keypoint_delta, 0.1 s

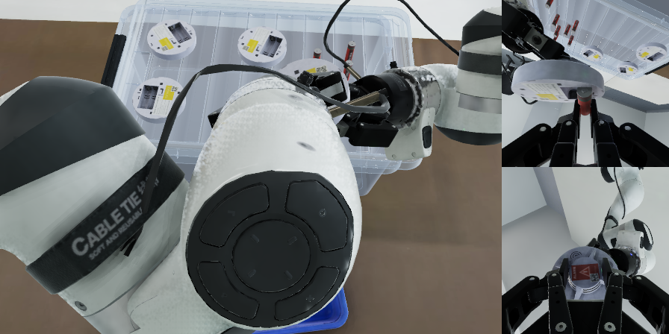R 64 457 335, -77 -44 -46, 56 -12 -82, 45. L 24 407 329, 5 64 77, -95 28 -17, 13. Camera 910, -1 87 50, 100 1 0

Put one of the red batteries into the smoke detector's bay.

R500500500523495467477505533 L503503499485503498511496503
